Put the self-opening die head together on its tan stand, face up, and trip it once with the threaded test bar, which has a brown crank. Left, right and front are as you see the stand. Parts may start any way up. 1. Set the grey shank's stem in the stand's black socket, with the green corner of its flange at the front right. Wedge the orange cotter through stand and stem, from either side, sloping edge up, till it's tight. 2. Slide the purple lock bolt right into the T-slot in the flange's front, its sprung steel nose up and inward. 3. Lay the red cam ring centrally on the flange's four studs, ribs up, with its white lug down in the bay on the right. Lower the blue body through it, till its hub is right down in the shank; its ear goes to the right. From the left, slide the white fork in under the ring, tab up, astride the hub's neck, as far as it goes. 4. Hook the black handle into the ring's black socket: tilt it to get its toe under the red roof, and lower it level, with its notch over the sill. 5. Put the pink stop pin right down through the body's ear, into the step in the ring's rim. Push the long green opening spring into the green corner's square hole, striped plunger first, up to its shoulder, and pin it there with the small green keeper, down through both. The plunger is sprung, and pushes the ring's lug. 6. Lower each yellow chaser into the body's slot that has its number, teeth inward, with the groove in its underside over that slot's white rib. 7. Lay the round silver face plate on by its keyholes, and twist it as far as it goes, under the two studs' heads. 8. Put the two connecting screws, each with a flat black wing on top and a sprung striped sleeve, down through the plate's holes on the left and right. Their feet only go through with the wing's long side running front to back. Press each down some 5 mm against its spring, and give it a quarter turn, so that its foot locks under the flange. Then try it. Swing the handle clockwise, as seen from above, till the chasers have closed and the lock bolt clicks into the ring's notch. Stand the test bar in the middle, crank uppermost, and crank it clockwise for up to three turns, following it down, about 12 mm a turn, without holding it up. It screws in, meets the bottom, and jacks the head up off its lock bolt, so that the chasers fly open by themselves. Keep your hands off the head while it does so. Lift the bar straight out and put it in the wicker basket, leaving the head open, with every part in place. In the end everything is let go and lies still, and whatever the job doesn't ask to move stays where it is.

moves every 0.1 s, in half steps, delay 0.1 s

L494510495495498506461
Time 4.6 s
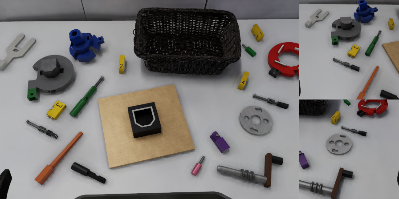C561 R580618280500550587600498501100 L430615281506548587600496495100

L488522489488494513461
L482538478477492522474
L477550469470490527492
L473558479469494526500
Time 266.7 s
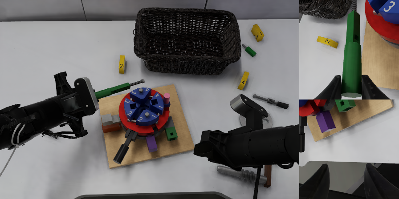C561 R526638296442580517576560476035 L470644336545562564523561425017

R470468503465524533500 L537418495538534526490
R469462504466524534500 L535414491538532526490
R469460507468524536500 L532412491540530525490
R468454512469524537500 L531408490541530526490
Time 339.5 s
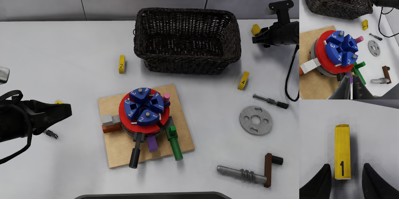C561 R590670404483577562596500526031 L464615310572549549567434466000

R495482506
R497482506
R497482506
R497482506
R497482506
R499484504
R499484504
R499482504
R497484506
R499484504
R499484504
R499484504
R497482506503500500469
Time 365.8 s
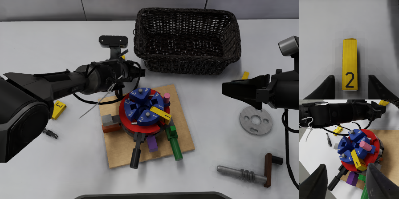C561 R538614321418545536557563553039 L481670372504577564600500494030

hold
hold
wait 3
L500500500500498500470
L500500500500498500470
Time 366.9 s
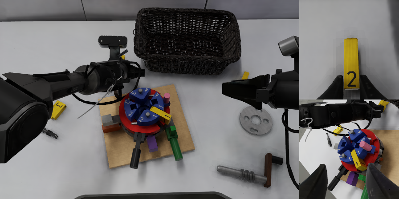C561 R538614321418545536557563553039 L481670372504576565600500495014

L499492501
L496482502
L499460501
L499444501
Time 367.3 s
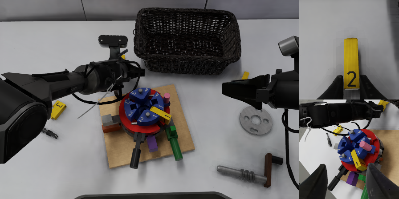C561 R538614321418545536557563553039 L481667372505576564600499493014

L504410498506500497490
L510382498511500497490
L512362495517500493490
L515356492519500491490
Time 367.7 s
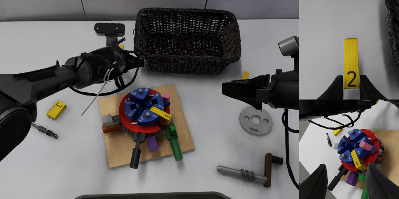C561 R538614321418545536557563553039 L481652372505573568600498494014

L518356484521502489490
L514358478519502488490
L516368455518506489490
L519378437515510489490
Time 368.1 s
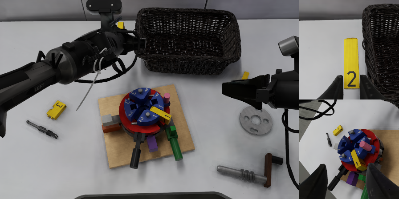C561 R538614321418545536557563553039 L483629369511564576599492492014

L523418421507514495490
L524456414500518500490
L525482410494518503490
L524506411492520506490
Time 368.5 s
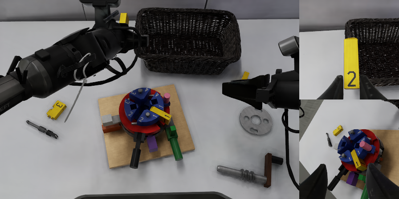C561 R538614321418545536557563553039 L487618356519561576598491483014

L522518412490520508490
L521528414489522509490
L514520440492514506490
L511524440490514508490
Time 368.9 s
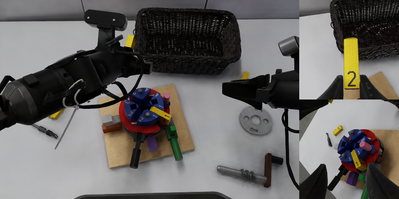C561 R538614321418545536557563553039 L490621343525566571596494472014

L511530434492516509490
L512538422489520512490
L508528443492514509490
L506528443490514508490
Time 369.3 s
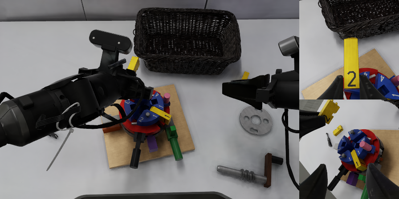C561 R538614321418545536557563553039 L491626332528571565593497463014

L502532435490516508490
L502532435492518509490
L503534440492516509490
L502530450493514507490
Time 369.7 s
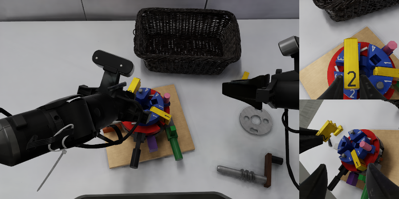C561 R538614321418545536557563553039 L490630323529575560590500456014

L501526457495512506490
L503518470496508502490
L506516481
L508516488
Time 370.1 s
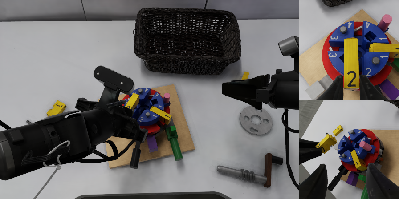C561 R538614321418545536557563553039 L489634318529577557588501452014

L509516490
L508514494
L508514497500502500490
L508516497
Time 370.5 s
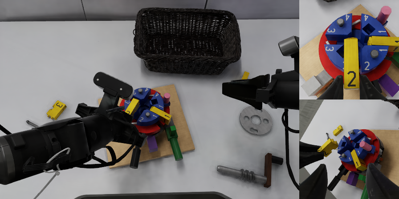C561 R538614321418545536557563553039 L489637317530577556588500452014

L508520497
L508520497
L508514500
L508508500
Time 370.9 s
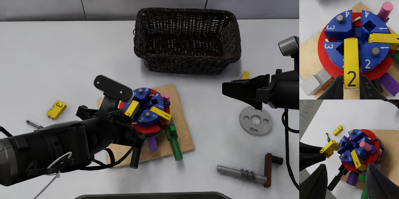C561 R538614321418545536557563553039 L489639316530577556588501452014

L508506500
L508506500
L508506500
L507506498
L507506498
L507506498
L508506500
L508506500
L507504498
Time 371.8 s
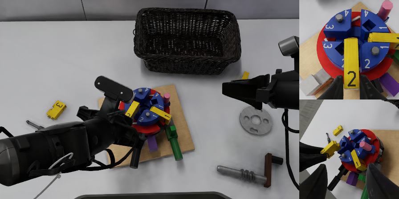C561 R538614321418545536557563553039 L489639316530577556588501452014

L506502500
L506502500
L506502500
L506502500
L506502500
L506502500
L506502500
L504500501
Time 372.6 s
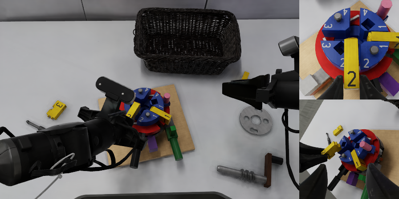C561 R538614321418545536557563553039 L490640316530577556587501452014

hold
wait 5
L500504503500504497490
L497510503500508497490
L499516501500508497490
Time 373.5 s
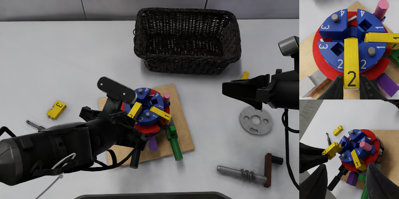C561 R538614321418545536557563553039 L491640317533576556586500449014

L493524499
L497522494
L500516494
L500512494
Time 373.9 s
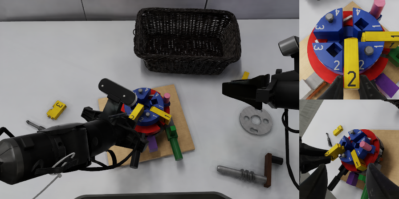C561 R538614321418545536557563553039 L491642317534576555585499448014

L500510494
L501508493
L501508493
L501510493
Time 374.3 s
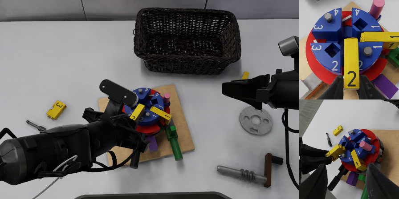C561 R538614321418545536557563553039 L492642316535576555585499448014

L501510493
L496512496
L489512501
L485512502
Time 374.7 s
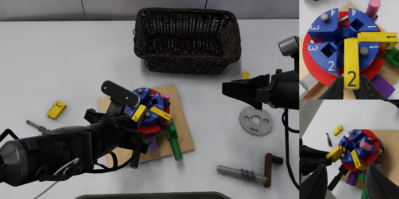C561 R538614321418545536557563553039 L493642316535575555585498448014

L485512502
L484512499
L486512498
L486512498
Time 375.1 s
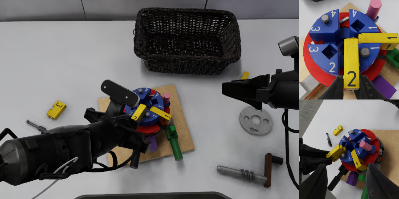C561 R538614321418545536557563553039 L492642316536575555585499447014

L486512498
L487512496
L487512496
L487512496
L487512496
L487512496
L487512496
L487512496
L487512496
L487512496
L487506496496496504490
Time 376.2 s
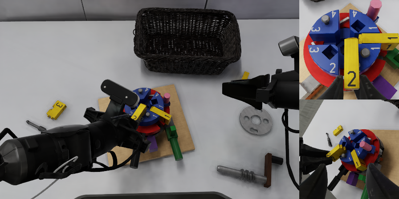C561 R538614321418545536557563553039 L492642317536575555585499447014

L486498498496496504490
L487492496496494504490
L489484498497494503490
L490486499500494503490
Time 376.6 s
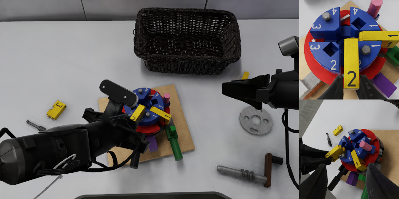C561 R538614321418545536557563553039 L491642316534577554586498448014

L494488500
L500486503
L503486503
L502486504
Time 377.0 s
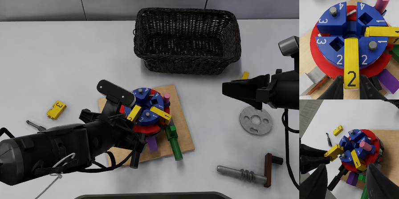C561 R538614321418545536557563553039 L490642316532578554586499450014

L502486504
L503486503
L502486504
L502486504
L503486503
L502486504
L502486504
L502486504
L499488507
L495492509
L495494509
L499494507
L503494503
L507496498
L511496497
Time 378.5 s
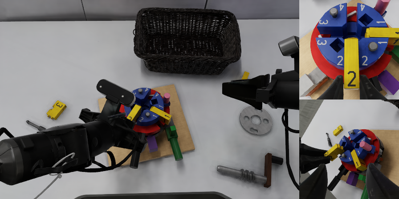C561 R538614321418545536557563553039 L490642316532577555587499450014

L511498497
L510498498
L508498500
L502500504
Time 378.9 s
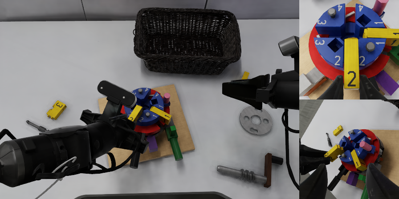C561 R538614321418545536557563553039 L491642315532577555587499451014

L497500506
L493500507
L492500509
L496500507
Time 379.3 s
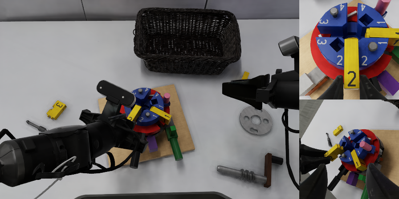C561 R538614321418545536557563553039 L490642316532577555587500450014

L496500504
L501500499
L506502497
L510502495
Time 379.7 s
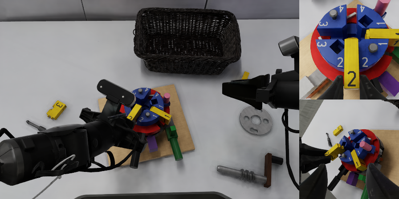C561 R538614321418545536557563553039 L490642316533577555586499450014

L511502494
L510502495
L508500497
L504502501
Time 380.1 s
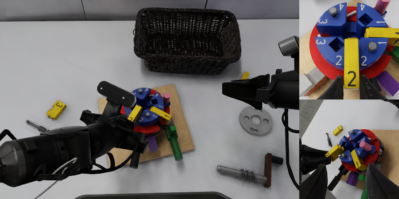C561 R538614321418545536557563553039 L490643316532577555587499451014

L499502504
L499502504
L503504503
L503502503
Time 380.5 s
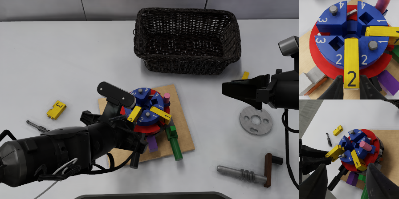C561 R538614321418545536557563553039 L490643316532577555587499451014

L503500503
L503500503
L503500503
L503500503
L503500503
hold
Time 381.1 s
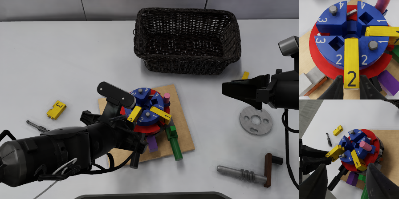C561 R538614321418545536557563553039 L490643316532577555587499451014

hold
hold
hold
L501506499
